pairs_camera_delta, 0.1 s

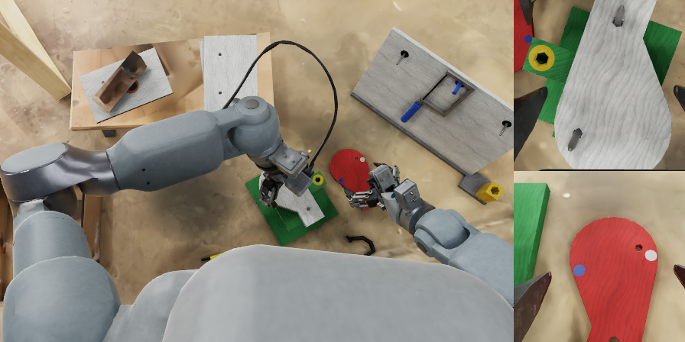R 257 10 1162, -37 -39 84, 82 -56 10, 101. L 81 46 1057, 30 43 85, -64 76 -15, 101. Camera 1190, 0 -20 -98

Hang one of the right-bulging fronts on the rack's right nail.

R: position x=+0 y=+0 z=+0 grip=+1 | L: position x=+0 y=+3 z=+7 rotation rx=-0.2 ry=+0.0 rz=+0.0 grip=+1
